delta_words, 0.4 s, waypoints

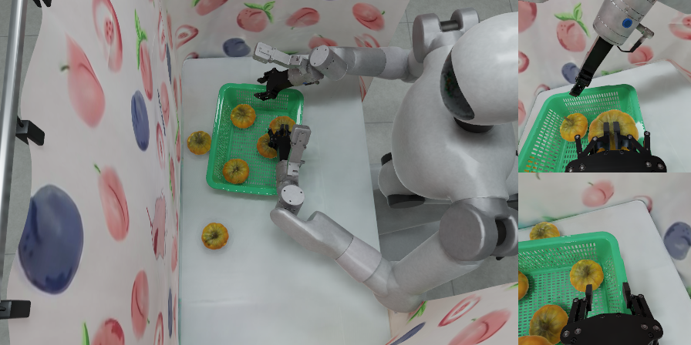R 7 1132 618, -67 73 14, 20 -1 98, 44. L 71 1117 478, -1 35 94, 98 18 -5, 6. Camera 1294, 0 95 30, 100 0 0

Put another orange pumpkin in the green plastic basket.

R right 0 tipaway 0 open 1 L left 6 down 8 away 15 cw 2 tipleft 1 close 6
